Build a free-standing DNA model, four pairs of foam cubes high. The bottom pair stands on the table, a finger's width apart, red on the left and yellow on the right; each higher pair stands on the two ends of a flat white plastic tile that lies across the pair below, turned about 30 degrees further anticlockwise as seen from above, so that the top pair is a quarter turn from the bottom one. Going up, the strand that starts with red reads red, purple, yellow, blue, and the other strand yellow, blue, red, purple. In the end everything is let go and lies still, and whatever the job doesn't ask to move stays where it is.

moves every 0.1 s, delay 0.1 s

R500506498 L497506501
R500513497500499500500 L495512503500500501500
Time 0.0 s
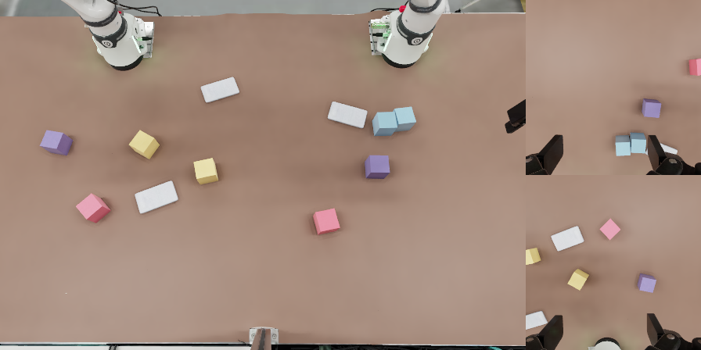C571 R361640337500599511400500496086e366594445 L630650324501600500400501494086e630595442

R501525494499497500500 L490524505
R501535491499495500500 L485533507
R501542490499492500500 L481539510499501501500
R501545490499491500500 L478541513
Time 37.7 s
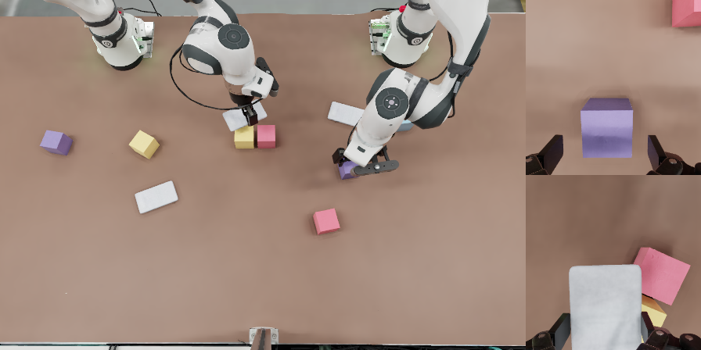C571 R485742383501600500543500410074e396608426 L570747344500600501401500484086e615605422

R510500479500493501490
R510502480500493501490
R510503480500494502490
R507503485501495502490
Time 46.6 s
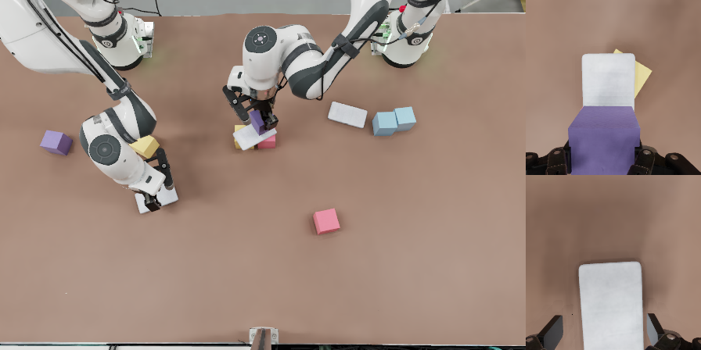C571 R410760323499600500534500406086e372617405 L499736376499600499449500586053e595612422

R499510492500497499500
R499508493500497499500
R499506493
R500503493
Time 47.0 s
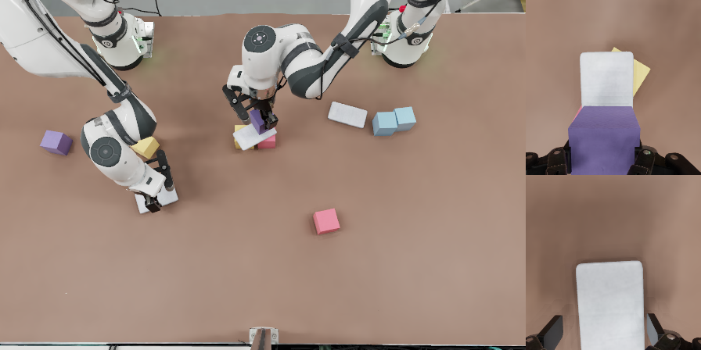C571 R410762323499600500534500406086e372619403 L499735376500600500450500586053e595612422

R500501494
R500501494
R500501494
R500501495
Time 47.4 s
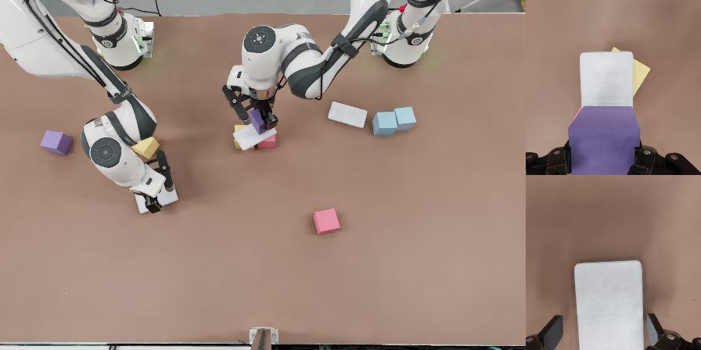C571 R410763322499600500535500406086e372619403 L499736376500600500450500586053e594612422

R500501497
hold
hold
R499500501
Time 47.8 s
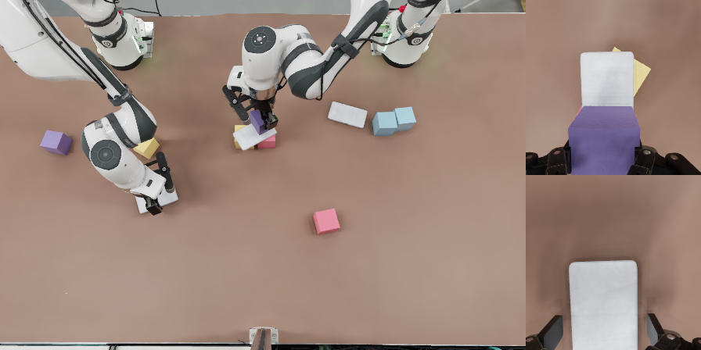C571 R410763321500600499537499407086e372620402 L499736376500600500450500586053e595612422

R499499502
R499499502
R500499502
R500499502
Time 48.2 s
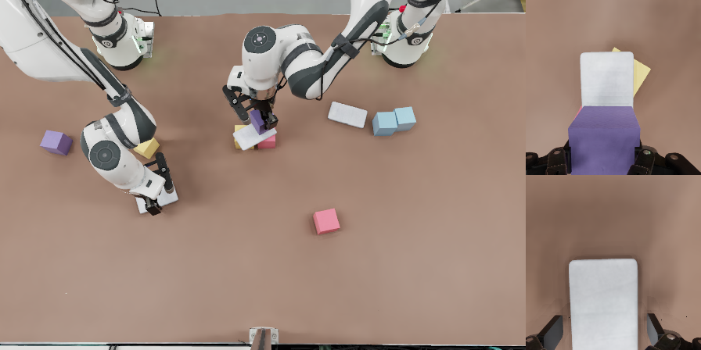C571 R410763321500600499537500407086e372620402 L499736376500600500450500586053e595612421

R501498502
R501498501
R501498501
hold
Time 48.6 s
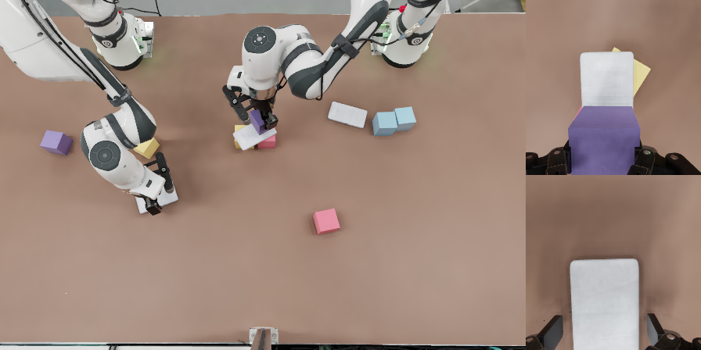C571 R410763321500600500537500407086e372620402 L499736376500600500450500586053e595613421

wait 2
L501506500
L502511500
L502515500500499500490
L502517499
